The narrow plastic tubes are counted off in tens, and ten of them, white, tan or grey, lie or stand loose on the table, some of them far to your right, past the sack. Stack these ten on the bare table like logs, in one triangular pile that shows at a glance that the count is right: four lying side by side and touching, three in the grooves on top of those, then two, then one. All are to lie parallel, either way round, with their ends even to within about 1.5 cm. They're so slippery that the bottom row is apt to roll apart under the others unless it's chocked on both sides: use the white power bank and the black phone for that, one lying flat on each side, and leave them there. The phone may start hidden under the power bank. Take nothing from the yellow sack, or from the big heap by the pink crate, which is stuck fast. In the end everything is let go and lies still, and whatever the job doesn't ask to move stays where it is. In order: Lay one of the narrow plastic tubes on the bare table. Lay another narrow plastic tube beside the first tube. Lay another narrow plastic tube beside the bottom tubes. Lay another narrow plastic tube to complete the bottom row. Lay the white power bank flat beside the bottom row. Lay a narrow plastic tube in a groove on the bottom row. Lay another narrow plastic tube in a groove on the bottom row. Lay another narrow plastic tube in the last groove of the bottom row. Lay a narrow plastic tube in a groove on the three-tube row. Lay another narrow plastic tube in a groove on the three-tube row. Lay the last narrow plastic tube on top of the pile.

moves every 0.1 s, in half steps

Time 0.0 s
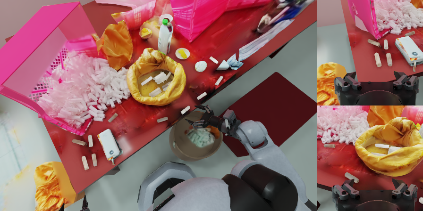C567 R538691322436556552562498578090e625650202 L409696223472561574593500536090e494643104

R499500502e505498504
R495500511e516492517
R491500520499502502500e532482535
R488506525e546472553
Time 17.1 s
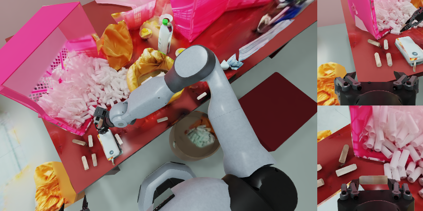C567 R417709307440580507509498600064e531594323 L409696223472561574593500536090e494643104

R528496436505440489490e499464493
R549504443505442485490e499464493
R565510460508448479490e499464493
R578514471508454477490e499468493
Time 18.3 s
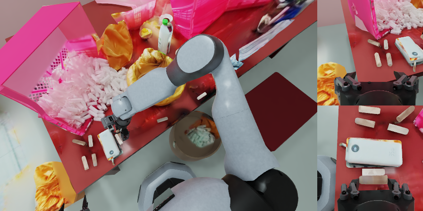C567 R446713295472595483444499583064e532581321 L409696223472561574593500536090e494643104

hold
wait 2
R500510500
R497520501
R495536502
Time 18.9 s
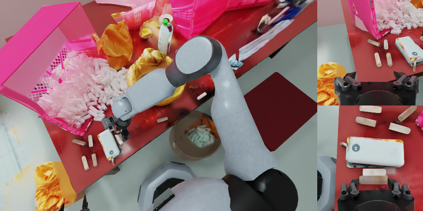C567 R446716294472595483444499583064e531583321 L409696223472561574593500536090e494643104

R492548503
R496550503
R498544504
R498528504
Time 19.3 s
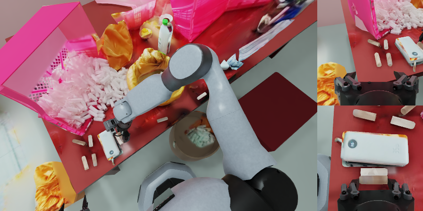C567 R445724294473595483444499583064e528589321 L409696223472561574593500536090e494643104

R499518502
R496508503500500500514
R498504504501500498510
R498500504500502500507
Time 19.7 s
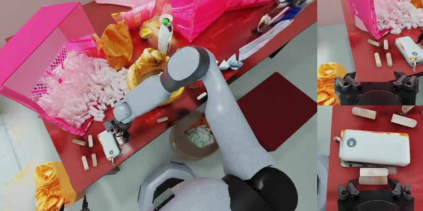C567 R445726294473595483444499583073e527590321 L409696223472561574593500536090e494643104

hold
hold
hold
R500484500
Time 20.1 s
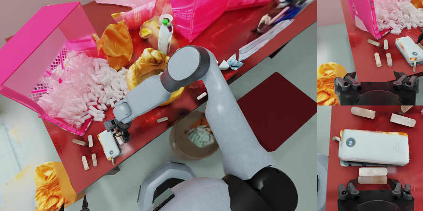C567 R445725295473595483444499583073e527590321 L409696223472561574593500536090e494643104

R500466500
R497454501500500500512
R498454499500498500512
R500472500500500500508
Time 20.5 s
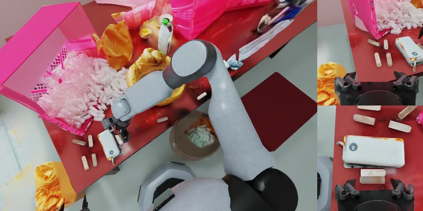C567 R445718295473595483444499583083e529585321 L409696223472561574593500536090e494643104

R500490500
hold
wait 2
R500500504502498501500e500498500
R502500514505492503500e503494499
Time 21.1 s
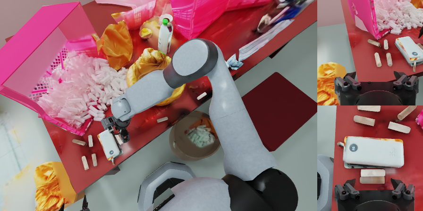C567 R445717295472595483443498582084e530584320 L409696223472561574593500536090e494643104

R504500529510484507500e505488498
R509498537513476510500e510482498
R518498546515470509500e514478498
R526498548517464510500e516474499
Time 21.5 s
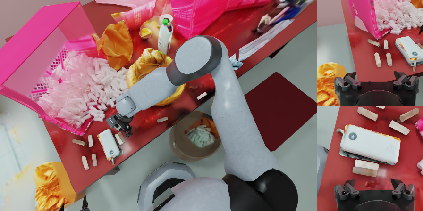C567 R447717302468594487429485569084e532580320 L409696223472561574593500536090e494643104

R538498547518458509500e517470497
R553498543518452504500e520468496
R568498539515448501500e522466495
R583500535512446497500e523466493
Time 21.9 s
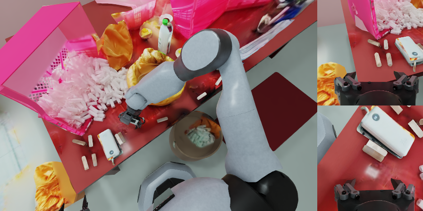C567 R458716310469594486410476536084e535574319 L409696223472561574593500536090e494643104

R599502534511446492500e523466493
R612500531510448487500e523468493
R619500530508450484500e523470493
R623498525505452480500e521472492
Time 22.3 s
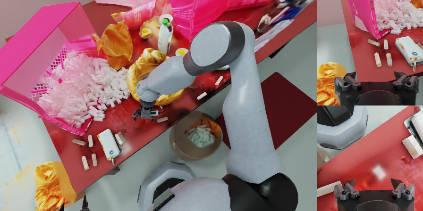C567 R478716315482597482402482502084e540569318 L409696223472561574593500536090e494643104

R620496528503458479500e519476493
R610494525502464481500e519478493
R595492523501472483500e514482493
R572492516501480485500e511486496
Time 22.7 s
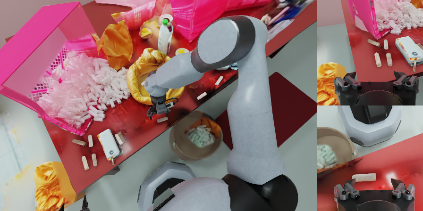C567 R502715320501598481404496473084e543564317 L409696223472561574593500536090e494643104

R543494512502488492500e506492496
R517498506e503496499
R505500503
R502500501
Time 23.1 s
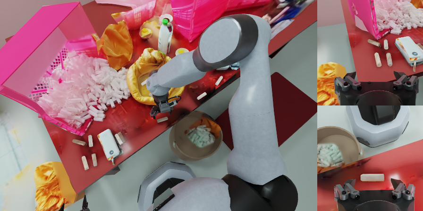C567 R505715321504598482405499470084e544564316 L409696223472561574593500536090e494643104

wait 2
R502506501
R504512502
R504526502
R501538503
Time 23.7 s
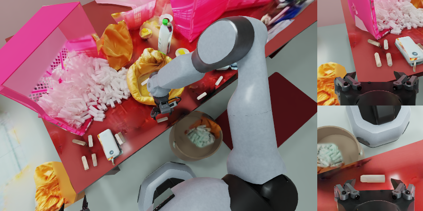C567 R506718320504598482405498470084e543566318 L409696223472561574593500536090e494643104

R501544503
R501542503e496540518
R499530502e502530514
R499520502
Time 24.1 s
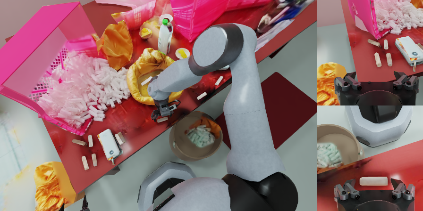C567 R506725320504598481405499470084e542572320 L409696223472561574593500536090e494643104

R498510504500500500468
R500504504501500498468
R498500504500500500477
R499500502500500500489
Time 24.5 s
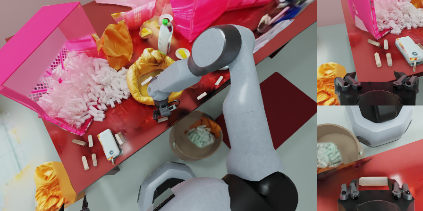C567 R506726320505598481405499470064e542573321 L409696223472561574593500536090e494643104

R499500502502500501489
R499500502502500501489
R499486502
R497472501
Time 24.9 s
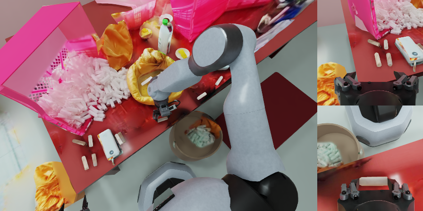C567 R506725320504598482405499470064e542571320 L409696223472561574593500536090e494643104

R486448498
R477432492
R473442492
R476462491
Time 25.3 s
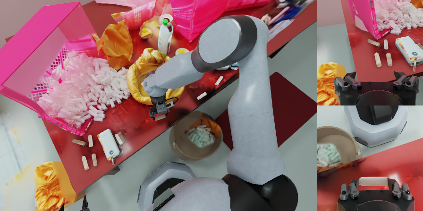C567 R502714319504598482405498470064e544564317 L409696223472561574593500536090e494643104

R488482492e507496499
R496494498e509504504
hold
hold
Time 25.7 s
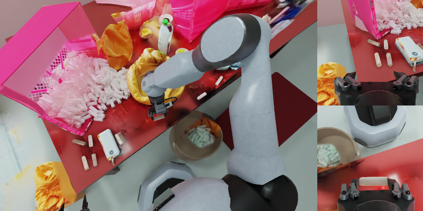C567 R501712318504598482405498470064e544564317 L409696223472561574593500536090e494643104

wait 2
R490502498499504502490e497504501
R463506485497514507490e497512505
R428512470493526514490e498524513
R397514460492538521490e500534518
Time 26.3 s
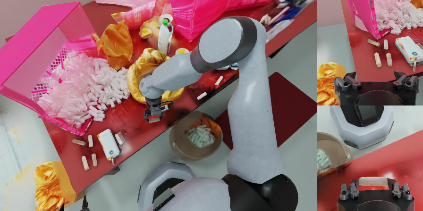C567 R490714314495598479402491484064e544567318 L409696223472561574593500536090e494643104

R379512456489550524490e503544521
R375508456484558524490e505550522
R378504462482564520490e505556522
R390502466481566513490e505558522
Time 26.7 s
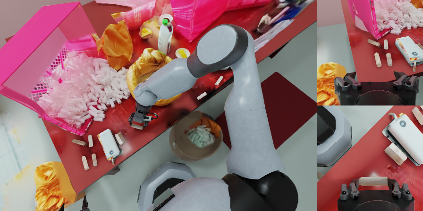C567 R466716306471593477407478529064e545577323 L409696223472561574593500536090e494643104

R407502472478568505490e506560520
R429502473476566500490e509558518
R449502476476558495490e511554514
R467502476477550493490e510548511
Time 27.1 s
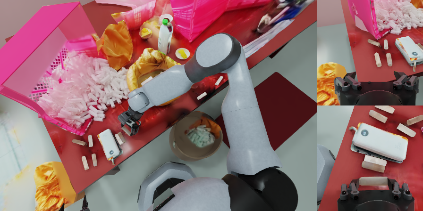C567 R452716300462590477430488570064e547588326 L409696223472561574593500536090e494643104

R478502481480542491490e509540509
R488502483485530491490e506532505
R490500489489516495490e503518504
R495500497496508500490e502506501
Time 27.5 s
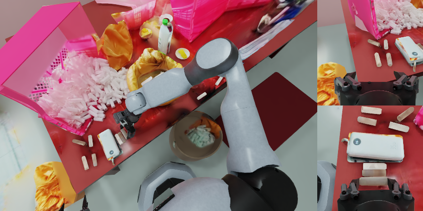C567 R450717297463589476444499583064e548594327 L409696223472561574593500536090e494643104

R498500504
hold
hold
hold
R494508499
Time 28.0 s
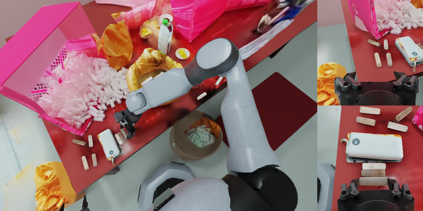C567 R450717297462589476445499583064e548594327 L409696223472561574593500536090e494643104

R491520500
R489536499
R491546500
R497536501
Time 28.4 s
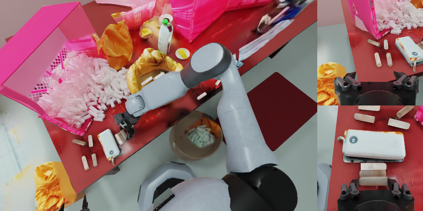C567 R449723296462589475445499583064e545598327 L409696223472561574593500536090e494643104

R499522502
R498508504500500500514
R499504502500498500510
R498502504500498500507
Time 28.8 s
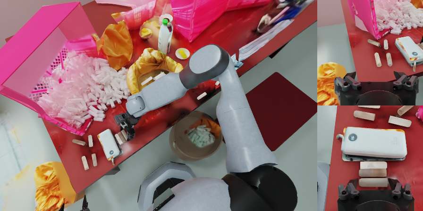C567 R448725297462589475444499583073e544599327 L409696223472561574593500536090e494643104

hold
hold
hold
R503478499
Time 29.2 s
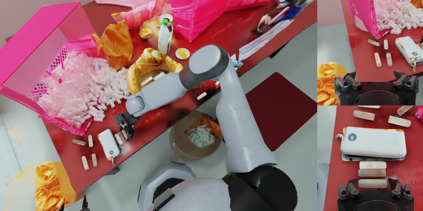C567 R449725297462589475444499583073e545598327 L409696223472561574593500536090e494643104

R508456497
R529424489
R551408480e562424496
R565402475500500500507e573416490
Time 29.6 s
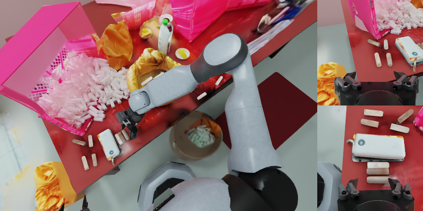C567 R456710295462589475444499583074e554588327 L409696223472561574593500536090e494643104

R573406472501500498507
R574408471500500500509
R572408470499498502505
R558426475500498500505e567436470
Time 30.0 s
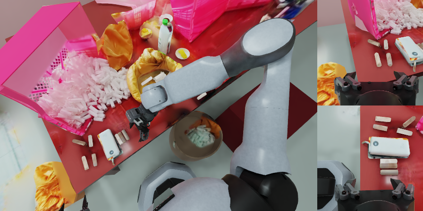C567 R470692291462589476445499583083e571576323 L409696223472561574593500536090e494643104

R542446482e543442470
R525472490
R509490495
hold
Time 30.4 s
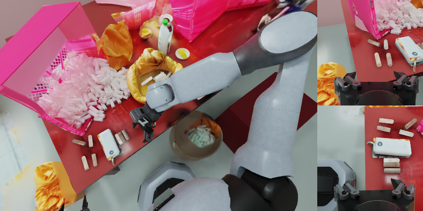C567 R474687289462590476444499583084e576569320 L409696223472561574593500536090e494643104

hold
hold
R505502504498504499500e504500500
R515508520497510496500e507494494
R531516546500520491500e511484490
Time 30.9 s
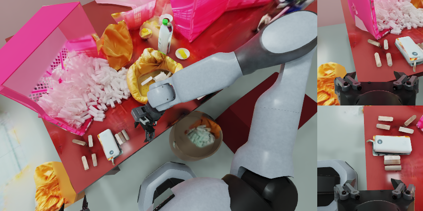C567 R476688291464590476448501585084e576568319 L409696223472561574593500536090e494643104

R545520572502530487500e516476485
R563524592501540485500e520470481
R579526608499548484500e523466475
R598524621500554482500e526464473
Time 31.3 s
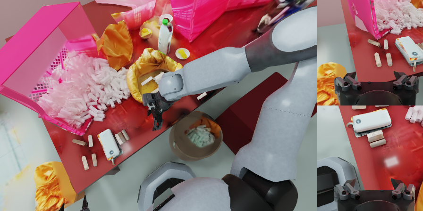C567 R490693309468594485476507597084e580562315 L409696223472561574593500536090e494643104

R613518631502560481500e531462468
R627512633503564484500e532462464
R641506628502566486500e536464462
R652500623504568486500e536468462
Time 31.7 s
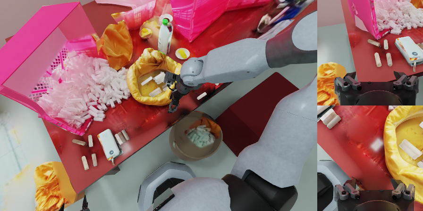C567 R516695335475597499523507597084e587555308 L409696223472561574593500536090e494643104

R659494613504566486500e536470462
R660490598505564489500e534474461
R656488582506562492500e533478463
R647486563503556493500e531482466
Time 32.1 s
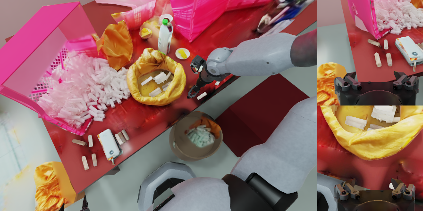C567 R548693353485598510564502577084e594549300 L409696223472561574593500536090e494643104

R630486548503548495500e527486471
R608488538504540497500e523488475
R581490525504530497500e517492482
R549494514503516499500e510496489
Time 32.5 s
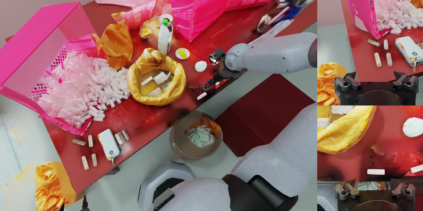C567 R567691359490598515581499559084e598547296 L409696223472561574593500536090e494643104

R519496507502506501500e504498495
R506498505
R500500504
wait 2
Le496498498
L499504502498504499500e485496495
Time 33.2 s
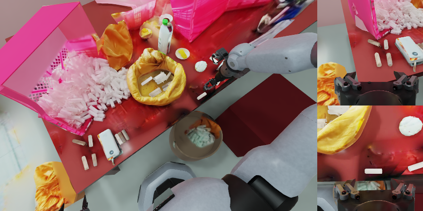C567 R569691360490598516582499557084e598547295 L409696223472561574594500535090e493643103

L497510505499506497500e466492488
L495516506497508496500e450486485
L495522506495512496500e435480483
L494524508495514496500e420474482
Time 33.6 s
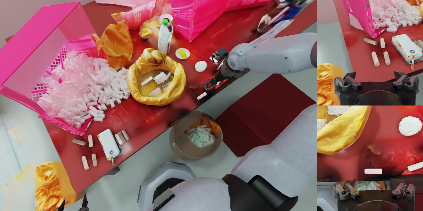C567 R569691360490598516582499557085e598547295 L408699225479563575596498528090e482640101

L491528509494516495500e406468484
L489532510492516494500e394462490
L481534511490518493500e382458497
L478534514490518493500e375452507
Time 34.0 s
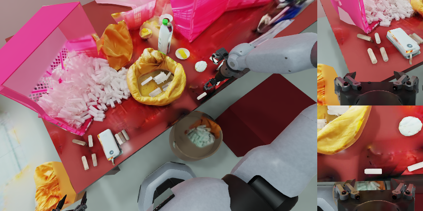C567 R569691360490598516582499557085e598547295 L406704228491567574599495516090e460632100

L474534517489518495500e370446518
L471534519487518494500e367442533
L467532524485518495500e365440547
L460530528484516497500e369436562
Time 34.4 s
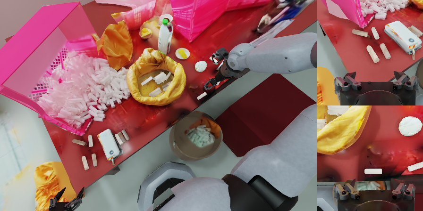C567 R569691360490598516582499557085e598547295 L400709234504573568600491504090e433620107

L461528537485516499500e374434575
L458526542485516499500e383434589
L458522551486514502500e392436602
L457518557487512505500e404440610
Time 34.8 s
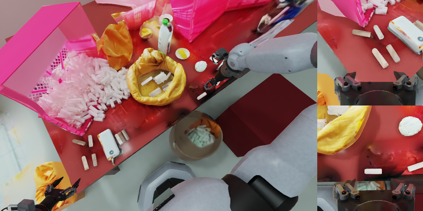C567 R569691360490598516582499557085e598547295 L392713244510579560599491494090e409607126

L463516564487514505500e416442617
L466512572488512506500e428448625
L466506577490510506500e444450624
L473504580492512507500e455458623
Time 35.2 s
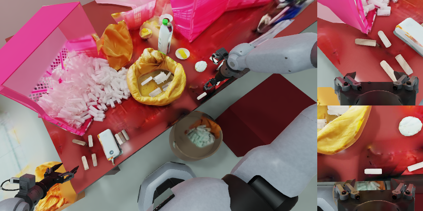C567 R569691360490598516582499557085e598547295 L387715260513583554599494486090e395596150

L479504581494510508500e468464620
L487506578494508508500e478470611
L494504574495510506500e486474604
L498502570497508505500e494480592
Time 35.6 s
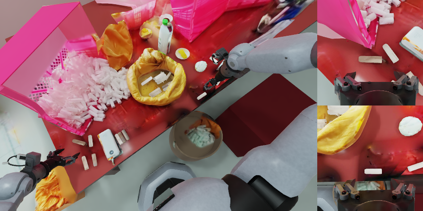C567 R569691360490598516582499557085e598547295 L386715277513586550598497480090e391590172

L498500561499506506500e499484577
L501502549497506505500e501488563
L501502536e501492545
L501502521e501496525
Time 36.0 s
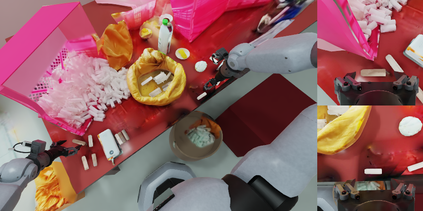C567 R569691360490598516582499557085e598547295 L386715286512586549597500476090e391588184

L499500506e500498509
hold
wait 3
L498506504
L498512504
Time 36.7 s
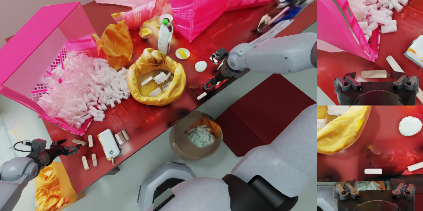C567 R569691360490598516582499557085e598547295 L386715286512587549597500476090e391588186

L501528503
L500538504
L502544505
L501544507
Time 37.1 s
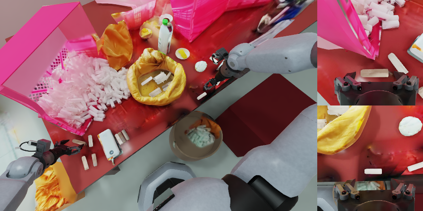C567 R569691360490598516582499557085e598547295 L386723287512587549597500476090e391592189

L502534505
L501522503
L499510502502500501466
L501504503502502501466
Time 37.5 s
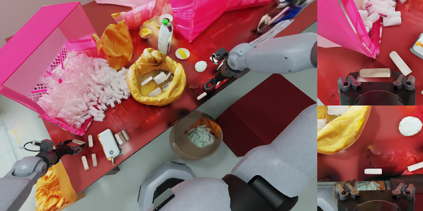C567 R569691360490598516582499557085e598547295 L386726288512586549597500476074e391594192

L502502501500502500476
L501502498500500500489
L501502498500500500489
L503502499498500499489
L506478496
